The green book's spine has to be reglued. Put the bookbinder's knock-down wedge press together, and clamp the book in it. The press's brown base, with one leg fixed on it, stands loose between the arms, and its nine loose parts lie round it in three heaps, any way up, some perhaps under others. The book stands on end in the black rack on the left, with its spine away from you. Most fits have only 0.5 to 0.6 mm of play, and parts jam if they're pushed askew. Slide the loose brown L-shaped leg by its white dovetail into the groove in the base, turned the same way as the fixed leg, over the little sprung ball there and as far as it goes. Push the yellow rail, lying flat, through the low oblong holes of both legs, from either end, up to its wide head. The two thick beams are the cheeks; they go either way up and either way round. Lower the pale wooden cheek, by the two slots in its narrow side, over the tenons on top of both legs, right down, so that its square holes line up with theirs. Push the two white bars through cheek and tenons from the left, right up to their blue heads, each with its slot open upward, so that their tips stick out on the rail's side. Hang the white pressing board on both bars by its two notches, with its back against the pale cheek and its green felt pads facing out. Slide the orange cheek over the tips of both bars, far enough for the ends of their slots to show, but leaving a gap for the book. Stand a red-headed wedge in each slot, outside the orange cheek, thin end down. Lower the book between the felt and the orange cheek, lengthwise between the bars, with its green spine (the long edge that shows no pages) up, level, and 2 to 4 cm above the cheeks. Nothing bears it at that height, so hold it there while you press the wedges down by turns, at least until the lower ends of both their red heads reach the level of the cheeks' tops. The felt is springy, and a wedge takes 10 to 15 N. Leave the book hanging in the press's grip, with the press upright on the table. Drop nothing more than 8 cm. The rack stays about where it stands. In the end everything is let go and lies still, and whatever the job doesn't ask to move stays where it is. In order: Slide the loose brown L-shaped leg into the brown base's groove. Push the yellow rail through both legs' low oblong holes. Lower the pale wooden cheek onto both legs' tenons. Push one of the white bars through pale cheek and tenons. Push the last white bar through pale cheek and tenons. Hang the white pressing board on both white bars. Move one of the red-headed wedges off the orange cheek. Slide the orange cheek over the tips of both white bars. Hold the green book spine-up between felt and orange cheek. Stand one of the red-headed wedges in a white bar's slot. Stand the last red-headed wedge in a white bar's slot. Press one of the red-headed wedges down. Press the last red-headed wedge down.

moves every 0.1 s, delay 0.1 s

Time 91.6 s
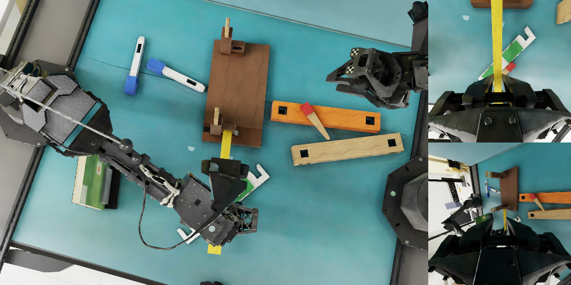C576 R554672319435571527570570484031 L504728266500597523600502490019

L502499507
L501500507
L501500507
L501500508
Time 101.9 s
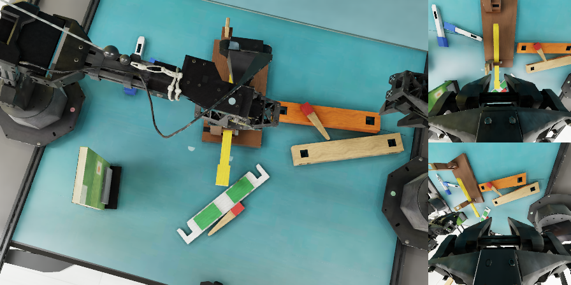C576 R584685307465594502588534467041 L512698313498597523599504491033

R502509497495498486500 L503518532
R501508499496498485500 L502523531
R500509501497498483500 L500525528
R499507501499498485500 L500523523
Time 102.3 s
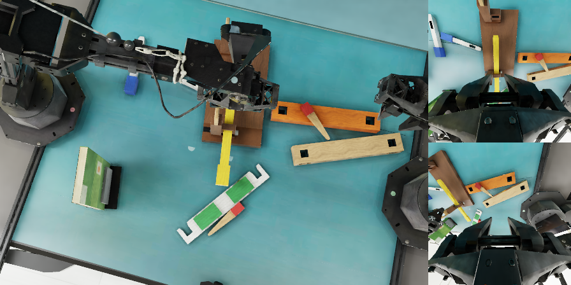C576 R585689306482598495593515465041 L512706324499597522599504490033

R496508503502498483500 L500523518
R494508506503499480500 L499526515500500499500
R489508508507497479500 L499527510
R486508509510497479500 L499525507
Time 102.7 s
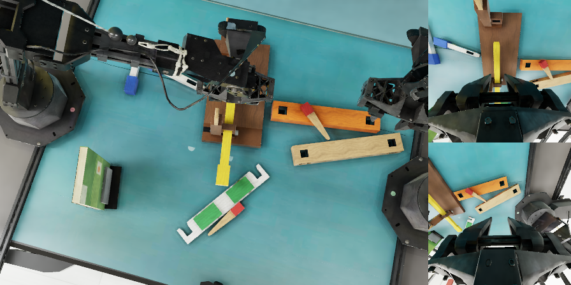C576 R584693307504600496593495465041 L512714329500598522600502491033

R481506509513496481500 L499516505
R477505510515495482500 L500507503
R472503510518494484500 L499504503
R468501509520494486500 L500502503
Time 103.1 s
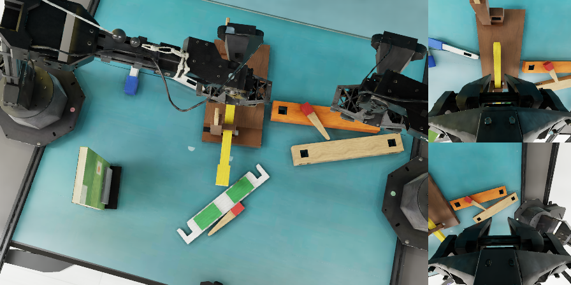C576 R577697310527596511591478466041 L512719330500598522599502490033

R463500507521493490500 L499503503
R460499506522493492500 L500502503
R472497503515495495500 L501500503
R470496501515494498500
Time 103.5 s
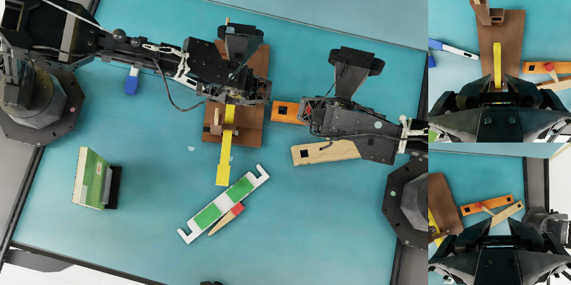C576 R565700311538586534590474466041 L512720330500598522599502490033

R467497502517494499500
R468497500515494499500
R465496497515493500500
R462497496516493501500
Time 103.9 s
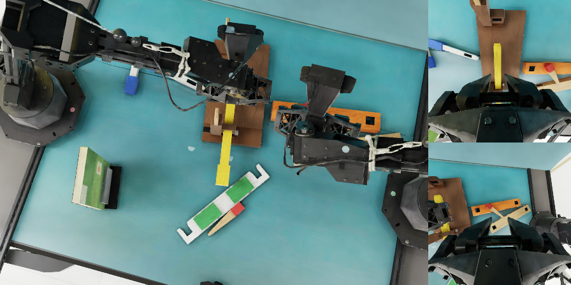C576 R555701311537578550592477468041 L512720331500598522599502490033

R461497495516493502500
R459497492515492503500
R458497492514492504500
R457497491514492504500
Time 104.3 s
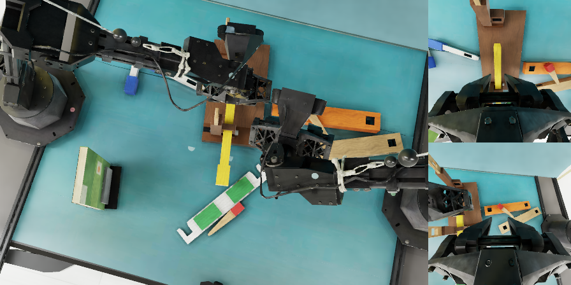C576 R542703310532569564594483472041 L512720331500598522599502490033

R469495493511494504500
R469496493510494504500
R465498493510494505500
R459500491511493506500
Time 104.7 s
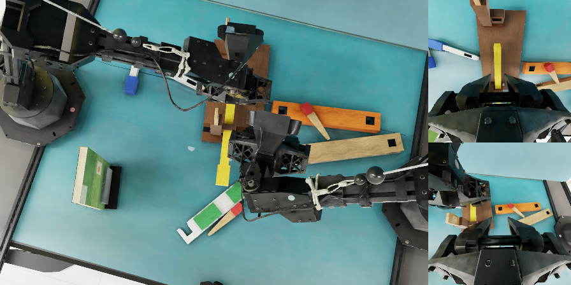C576 R533705307527563573596487476041 L512720331500598522599502490033

R469497492508494505500
R468497494508495505500
R464500496508495505500
R461501496508495506500
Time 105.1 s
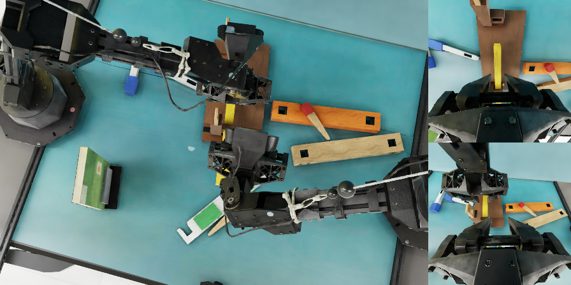C576 R520708305519556580598493481041 L512720331500598522599502490033

R471497496506495505500
R476496499505497505500
R478496501504498504500
R479496502504498504500
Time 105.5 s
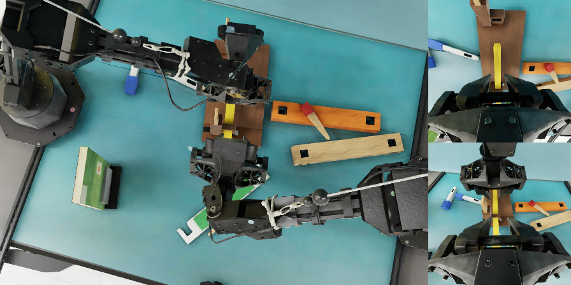C576 R512712305515553584599496485041 L512720331500598522599502490033

R482493503503498504500
R487491501503498503500
R489490502502499503500
R490489504502499503500
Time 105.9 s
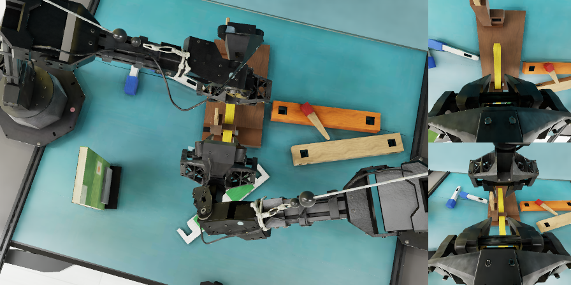C576 R506715305512551585599498487041 L512720331500598522599502490033

R490489504502499503500
R492490506502500503500
R492490506502500503500
R491489506502500503500
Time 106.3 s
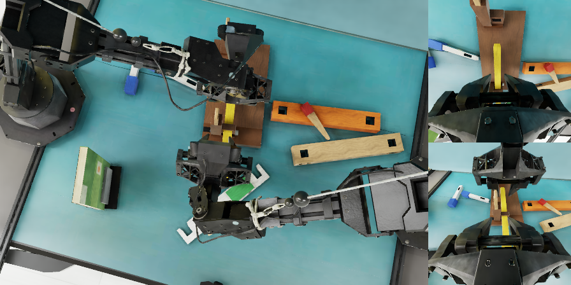C576 R504716305512551585599498488041 L512720331500598522599502490033

R493488505502500503500
R495486504502500503500
R497485503502500503500
R497486502502499502500
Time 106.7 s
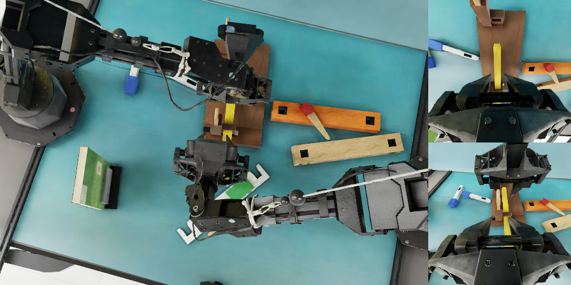C576 R502717306512551585599498487041 L512720331500598522599502490033

R497486502502499502500
R497485502502500503500
R498487502502500503500
R500489501
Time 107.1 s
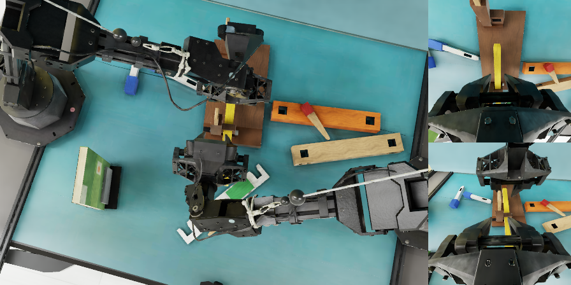C576 R502716307511550586599499488041 L512720331500598522599502490033

R500491500
R500494500
R500498500
hold
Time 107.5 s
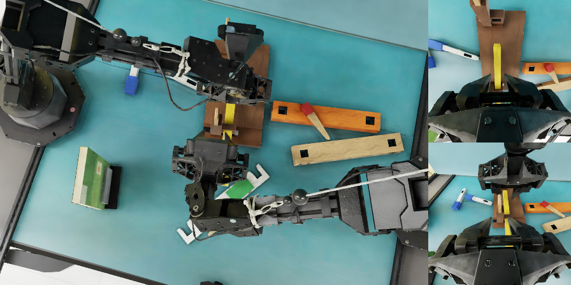C576 R502714307510550586599500488041 L512720331500598522599502490033

hold
R501503507 L500508501
R502506513 L500514503
R503509516 L499518505500500501500
R504509513 L496516505
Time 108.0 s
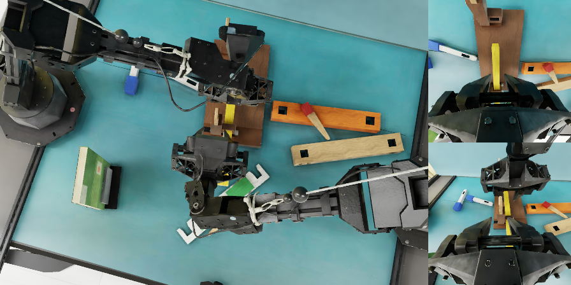C576 R501714308509549586599502488041 L513721331501598522599501490033

R505509509 L495514505
R504509508 L495514504
R504510508 L495514504
R503509509 L495514504
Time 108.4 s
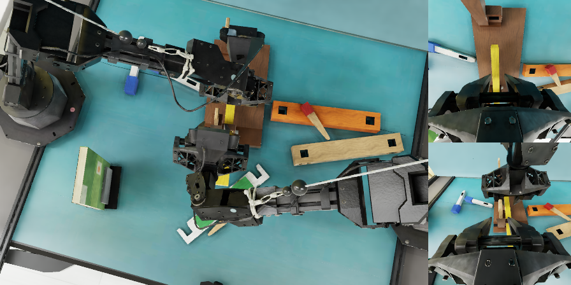C576 R502715312509550586599502488041 L513725332501598522599501490033

R504510509 L494514504
R504511508 L494514504
R504510506 L494512504
R503509503 L495509503
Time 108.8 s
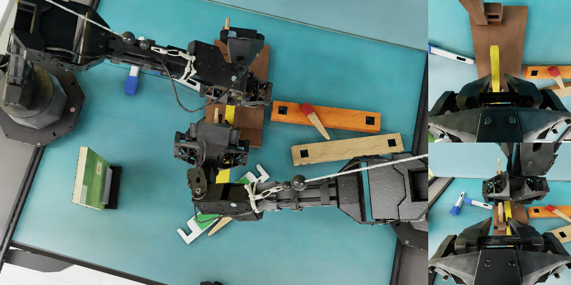C576 R502716315509550586599503488041 L513727332501598522599501490033

R503509502 L494507502
R503509500 L494506503
R503509501 L494505503
R503509501 L494505503
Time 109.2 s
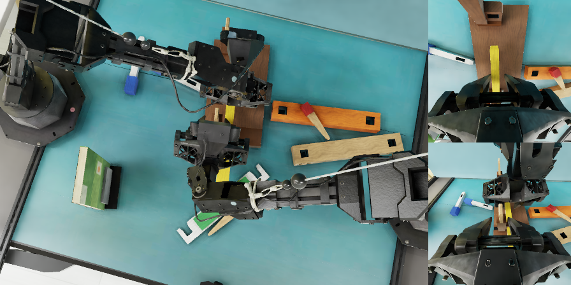C576 R502716316509550586599503488041 L513728332501598522599501490033

R503508501 L496503502
R502507500 L497503501
R501504500
R501502500
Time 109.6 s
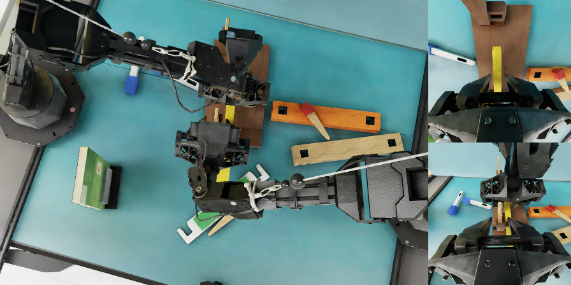C576 R502718316510549586599501488041 L512729333500598522599503490033

hold
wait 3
R500500500500500500495 L500500500500499500495
R499500500500500500495 L500500500500499500495
R500500500500500500495 L500500499500500500495
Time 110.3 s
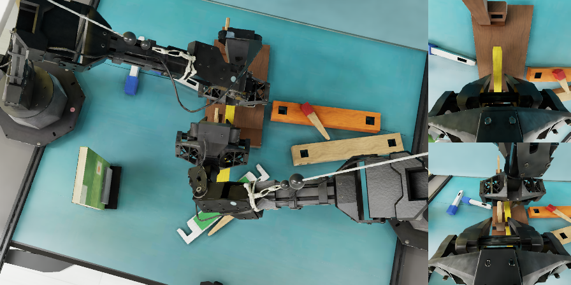C576 R503718316510549586599501488038 L512730333499598522600503491030

R500500500500500500495 L500499500500500500495
R500499500500500500495 L500499499500500500495
R500500500500500500495 L501499500500500500495
R500500501500500500495 L500499499500500500495
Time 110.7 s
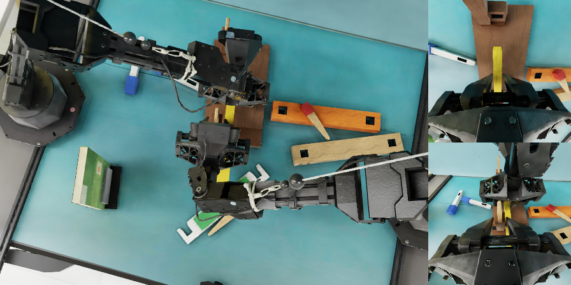C576 R503718316510549586599501488032 L512730333499598522600503491023

R500500501500500500495 L501499500500500500495
R500500499500500500495 L501499500500500500495
R500499500500500500495 L500500499500500500495
R500499499500500500495 L501500499500500500495
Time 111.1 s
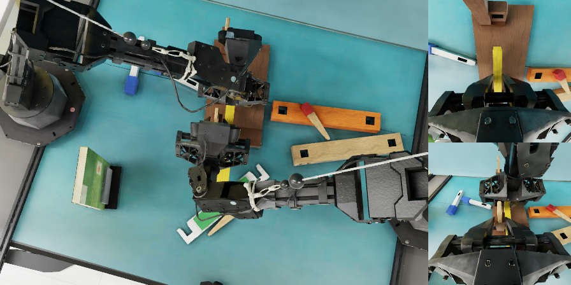C576 R503718316510549586599501488026 L512730333499598522600503491019

R500500500500500500495 L501499499500500500495
R500500500500500500495 L501499499500501500508
R500499499500500500495
R499499499500500500508
